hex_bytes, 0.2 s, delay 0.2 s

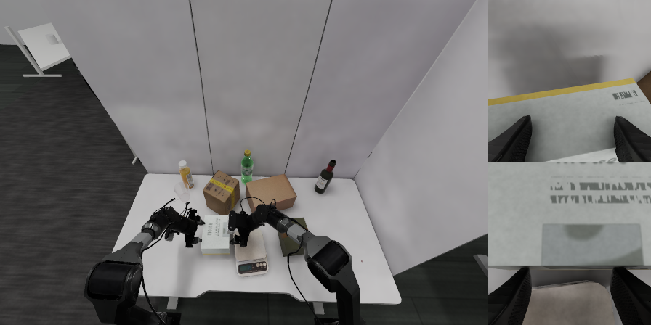R -40 853 353, -58 82 -4, -2 4 100, 60. L -169 846 358, 44 88 16, -1 -17 99, 61. Camera 956, 1 75 66, 100 -1 0

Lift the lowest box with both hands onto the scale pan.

6F77B77337CB7FC84862B6CF7E988A8197E885163B
